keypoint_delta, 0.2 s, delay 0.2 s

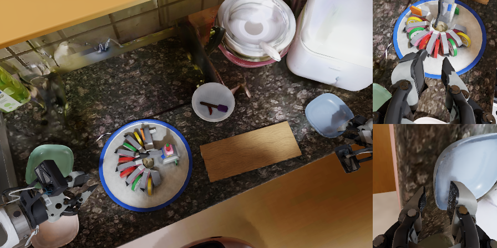R 463 779 249, -23 91 35, -51 -42 75, 30. L -230 683 87, 68 50 54, 62 0 -78, 18. Camera 812, 0 94 33, 100 0 0

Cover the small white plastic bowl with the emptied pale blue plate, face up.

R501502500500499502504503495 L500500500503500497497500504
